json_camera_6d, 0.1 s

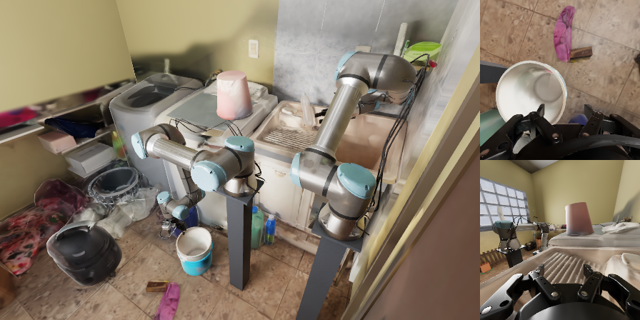R 434 -232 1278, -96 23 18, 3 -53 85, 88. L -391 456 1411, 8 82 56, -99 -1 16, 87. Camera 1442, 0 -83 -56
{"right": {"position": [0.434, -0.232, 1.278], "rotation": [-0.292, -0.817, -0.498, 0.029, -0.528, 0.849], "gripper": 0.088}, "left": {"position": [-0.391, 0.456, 1.411], "rotation": [-0.136, 0.569, -0.811, -0.988, -0.015, 0.155], "gripper": 0.087}}

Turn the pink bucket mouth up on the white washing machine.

{"right": {"position": [0.434, -0.232, 1.278], "rotation": [-0.293, -0.816, -0.499, 0.029, -0.529, 0.848], "gripper": 0.088}, "left": {"position": [-0.396, 0.447, 1.413], "rotation": [-0.108, 0.576, -0.810, -0.991, 0.007, 0.137], "gripper": 0.087}}
